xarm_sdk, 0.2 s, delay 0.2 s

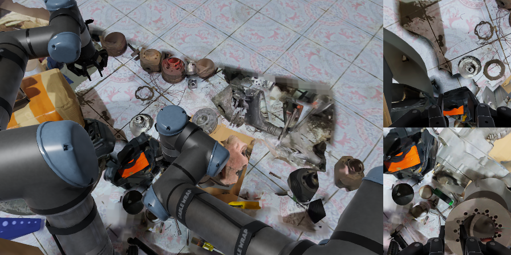R 406 40 348, 0 0 -100, 31 -95 0, 24. L 692 358 427, -1 -1 -100, 48 -88 0, 38. Camera 74 -32 1254, 46 3 -89, 7 -100 0
right.set_servo_cartesian([405.7, 40.1, 347.6, 180.0, 0.0, 18.1])
right.set_gripper_position(231)
left.set_servo_cartesian([691.7, 358.2, 426.5, 179.9, 1.0, 28.9])
left.set_gripper_position(371)

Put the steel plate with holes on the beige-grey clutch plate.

right.set_servo_cartesian([536.2, 131.3, 300.9, 180.0, -0.1, 9.4])
right.set_gripper_position(1)
left.set_servo_cartesian([691.7, 358.2, 426.4, 180.0, 1.0, 29.0])
left.set_gripper_position(366)
